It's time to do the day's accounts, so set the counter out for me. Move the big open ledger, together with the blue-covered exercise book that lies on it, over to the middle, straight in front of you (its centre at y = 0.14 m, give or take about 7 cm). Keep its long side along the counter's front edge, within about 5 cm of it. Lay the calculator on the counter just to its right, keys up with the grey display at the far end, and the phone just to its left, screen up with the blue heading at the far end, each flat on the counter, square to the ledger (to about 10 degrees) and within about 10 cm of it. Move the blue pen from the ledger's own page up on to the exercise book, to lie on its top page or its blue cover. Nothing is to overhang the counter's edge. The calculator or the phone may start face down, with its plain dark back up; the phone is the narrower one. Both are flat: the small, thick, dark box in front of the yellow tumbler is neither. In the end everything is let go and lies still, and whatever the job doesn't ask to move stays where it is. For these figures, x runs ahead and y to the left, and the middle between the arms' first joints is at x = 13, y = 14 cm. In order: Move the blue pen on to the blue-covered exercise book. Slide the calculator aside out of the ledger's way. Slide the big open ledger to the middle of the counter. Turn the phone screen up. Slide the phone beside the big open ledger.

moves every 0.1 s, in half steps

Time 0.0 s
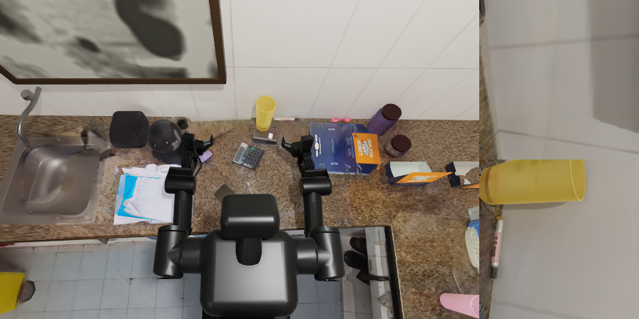C568 R558777394487528595599500514106e568774257 L445774397516526595599500483107e430775261

R489504495495492496466 L495506480489498501500
R479510492488486492466 L488512461479498502500
R469508491485480487472 L483510445474496503500e467496492
R464508489484476485490e567480528 L479512437470496504500e463494498
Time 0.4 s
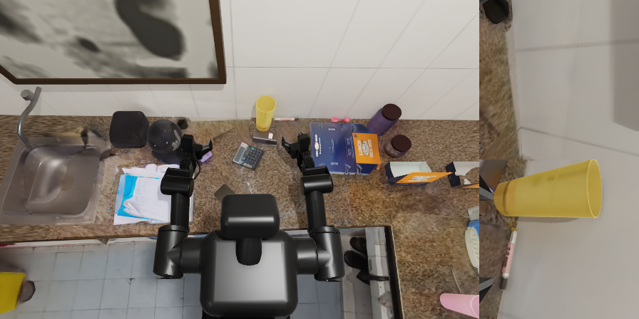C568 R553780391479538590597496525073e573772260 L444777388515541590599497485107e428774260

R462508487482476484500e570474533 L477514435467496505500
R466510488482474482500 L476510439470494504500
R462506489484474485500 L480508440470496502460
R464508489482476484500 L481510438468496501460e469488528
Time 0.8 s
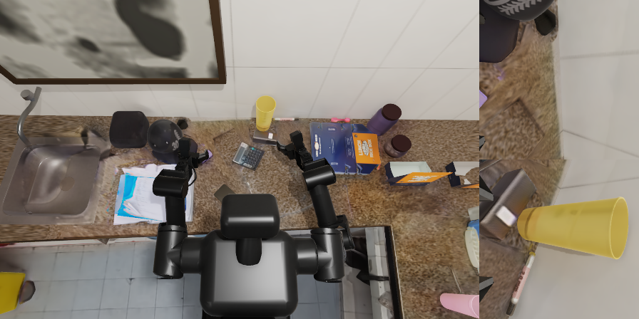C568 R546784388469553579590490542073e584767267 L440782375512562578599496488089e426774263

R462508489482474484500 L480508440470494504460
R464508489484474485500 L464514431465494506460e394462527
R465510490482476484500 L458518417457494506464e385454522
R464510489482476484500 L454518403450492506476e375444515
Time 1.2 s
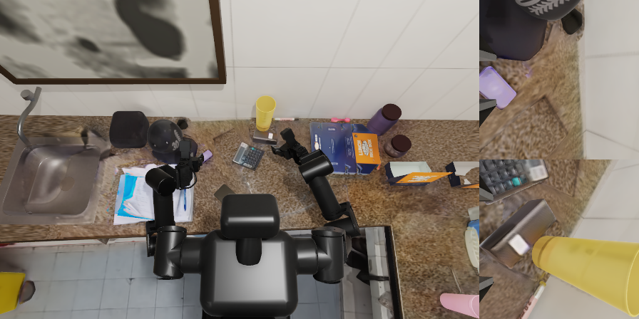C568 R539787385462567564580489559073e589762277 L440784367510572569599495490036e415770265

R463508491484474485500 L446516392446492507491e357426504
R465510490482474484500 L440522384440490507500e345412496
R466512488482476484500 L436528379436490510500e347398490
R465508490482476484500 L436536379436490512500e355386489
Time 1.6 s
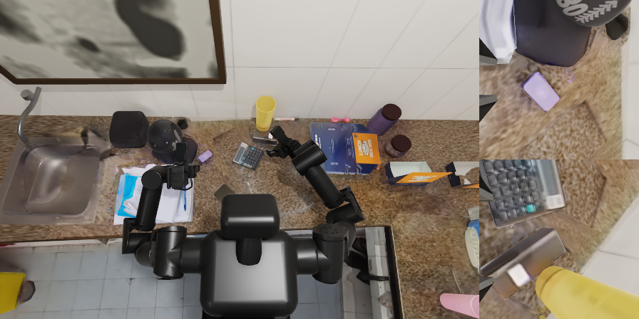C568 R531790381459579546567491574073e591754289 L436786351508588546600493495031e396759266

R466510488482474484500 L444536394442492512500e379388492
R467508492484476485500 L457530419459496511500
R482504497491486489500 L477516458479498506500
R482504497492488491500 L485512464482498505500e463446504
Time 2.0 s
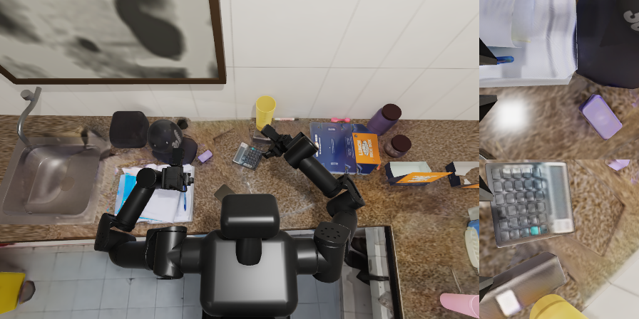C568 R525792379461586532555494583073e590747298 L430791337503597522600497500031e381744264

R481508492488486490500 L487512461480498503500e460438507
R481506494490486491500 L480508461482498505500
R487500500495490494500 L489506474486498504500
R490502499495492494500 L491506481489498503500e483462509
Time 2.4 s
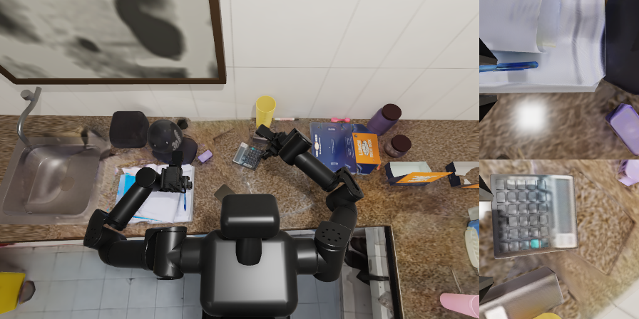C568 R522794378463590523548497588073e589742303 L428793330501599511600498501031e376736265

R490504497495492494500 L493506481489498501500e480454511
R488502499495492494500 L486502483491500503500
R492502500495494496500e497476518 L494502486493500502500
R492500500497496497500e497478518 L493504488493500502500
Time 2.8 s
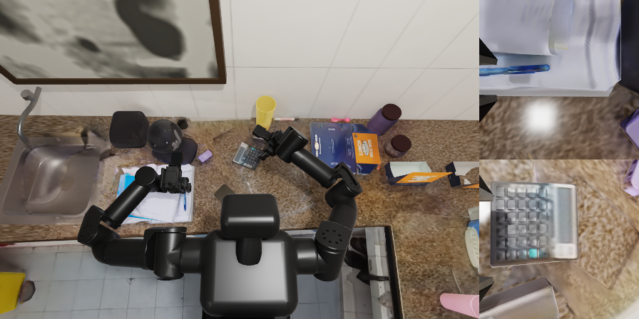C568 R520795377464592518543499590073e587739306 L426793327500600505600499502031e373730267

R498500501497496495500 L494504486493500502500e487464509
R494502498497494495500 L494504486493498502500e485458510
R494500500 L488500492
R496498501 L497500497
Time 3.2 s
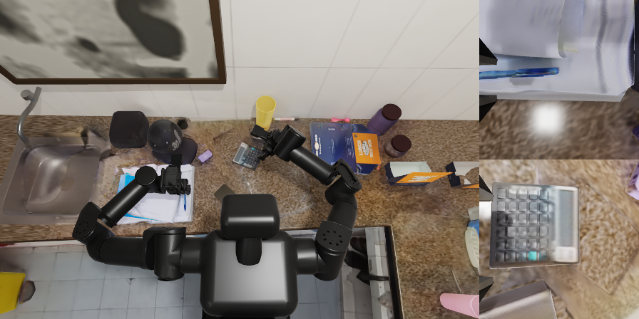C568 R519795377466593515541500591072e586737308 L426794324500600501600500503031e372725268

hold
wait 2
R479504508499500502500 L493516502498496499495
R458510515501500504500 L486534504498492499495
R441512518503498505500 L489552503498492499500
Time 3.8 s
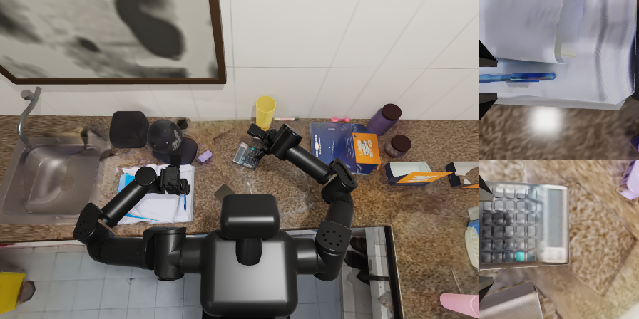C568 R514796379464592516541500591072e582737310 L424798326499600501600501506027e372726268

R436516519502498507500 L492560500498494499500e505510504
R432518520502498507500 L499556498e505508506
R434520520500500506500 L496544499
R430518519500500506500 L500532500
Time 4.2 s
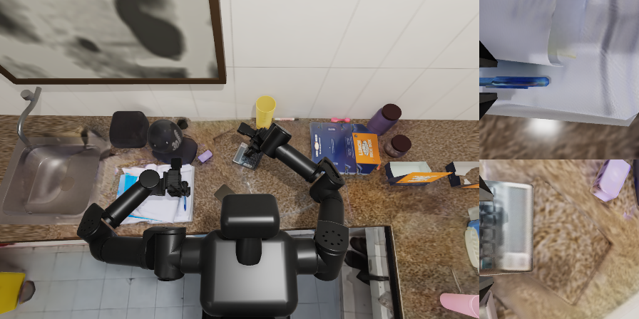C568 R501799383460590517540500592072e571739312 L423808326499600501600500508026e373728268

R431516521503500505500 L502524499
R431514521503500505500 L501512498498500499474
R433514522502500507500 L501504496498500499474
R436520521502500507500 L501480498498500499484
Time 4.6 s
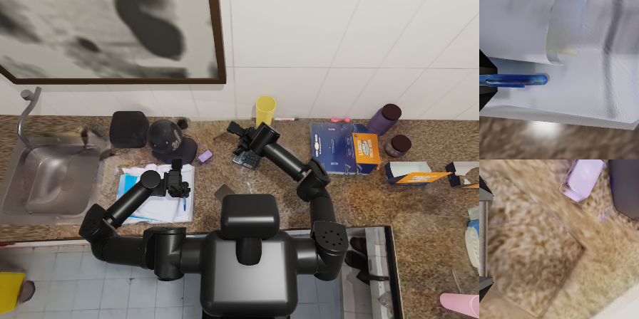C568 R487803387456588519540500592072e559740314 L423810325500600499600500508011e373729268

R442524518 L500462500500500500489
R463518512501500502500e466486509 L498468506502500501489e489470503
R484518506e488488507 L497468503502500501489e491470503
R502522507 L498464501
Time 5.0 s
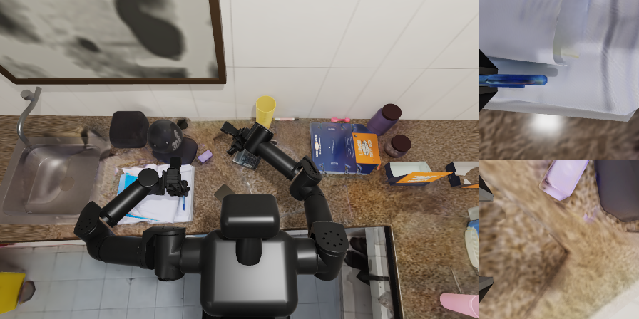C568 R480807390454587520540500592072e553738315 L423803325500600499600500508011e372725269

R501524502 L497464503
R498520499 L499472502
R499518498 L499478502
R501516498 L499482502
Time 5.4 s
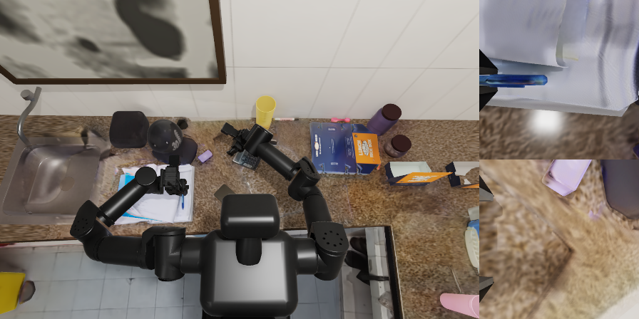C568 R480810390455587520540500592072e551739315 L423798325500600500600500508011e371722269

R499512498 L497486503
R501514496 L497492503e496484505
R501518496e501496502 Le496484505
R503520497e501494504
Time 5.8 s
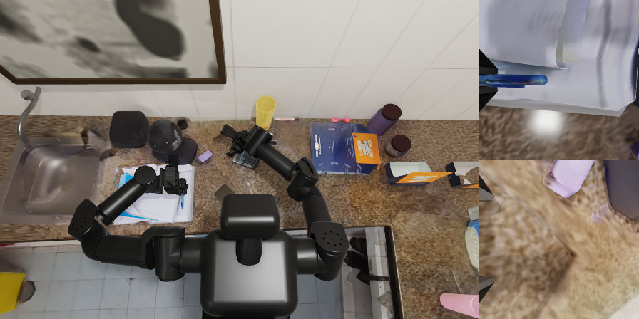C568 R479812389454587519540501592072e551739315 L423797325500600500600500508011e370720269

R508512502
R505504504
hold
hold
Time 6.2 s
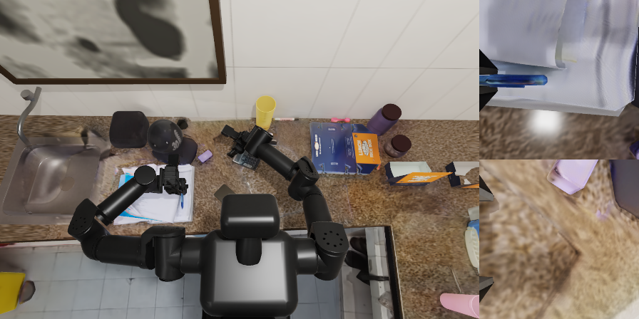C568 R480813389455587520540500592072e551738315 L423797325500600500600500508011e370719269

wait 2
R509500497 L482500499
R519500493499500502500 L463500498
R531504488498500499500 L442500498
R536506484495500494500 L435500495499502502490
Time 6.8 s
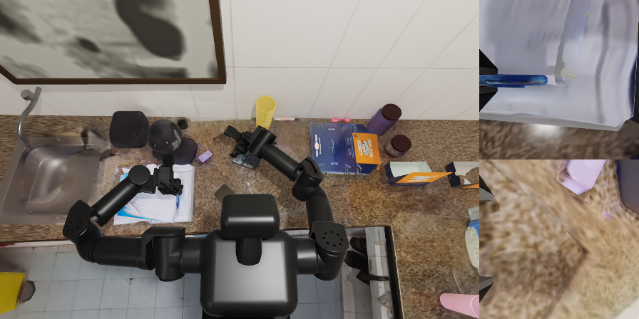C568 R484813388455587519539500592072e556739315 L416797325501600500600499507011e369714267

R544504478493500488500 L428502496
R555506475491500481500 L428500496
R561502476492500479500 L431500494
R561500476494500479500 L431500494499502502490
